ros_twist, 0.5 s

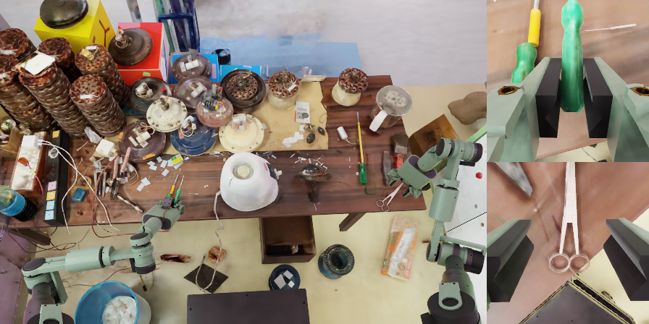R 491 -573 75, -1 0 -100, -74 -67 1, 49. L 484 249 48, 57 -15 -81, -27 -96 -1, 14. Camera 63 15 1348, 40 -2 -91, -5 -100 0

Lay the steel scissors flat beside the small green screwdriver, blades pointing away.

right_twist: {linear: {x: 0.000, y: 0.000, z: 0.000}, angular: {x: 0.00, y: 0.00, z: 0.00}}
right_gripper: {position: 0.050}
left_twist: {linear: {x: -0.002, y: -0.005, z: 0.002}, angular: {x: 0.00, y: 0.00, z: 0.00}}
left_gripper: {position: 0.000}
